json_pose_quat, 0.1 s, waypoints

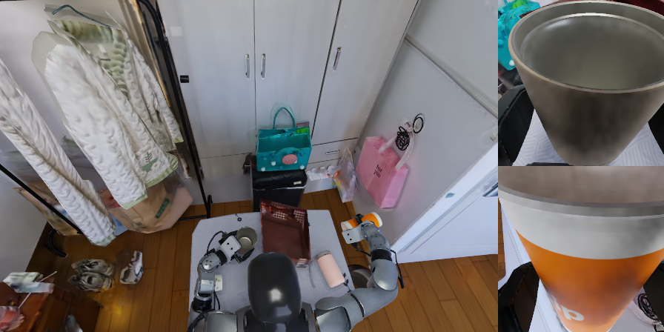R 347 -410 94, 55 -26 -80, 82 32 46, 72. L 285 66 156, 58 -76 -30, -81 -56 -17, 75. Camera -104 70 1063, 63 -3 -77, -6 -100 -1
{"right": {"position": [0.347, -0.410, 0.094], "rotation": [0.312, 0.577, 0.752, 0.069], "gripper": 0.072}, "left": {"position": [0.285, 0.066, 0.156], "rotation": [0.215, 0.687, -0.419, 0.553], "gripper": 0.075}}

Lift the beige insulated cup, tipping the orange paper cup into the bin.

{"right": {"position": [0.317, -0.452, 0.074], "rotation": [0.347, 0.540, 0.767, -0.012], "gripper": 0.070}, "left": {"position": [0.285, 0.066, 0.157], "rotation": [0.216, 0.690, -0.415, 0.552], "gripper": 0.072}}
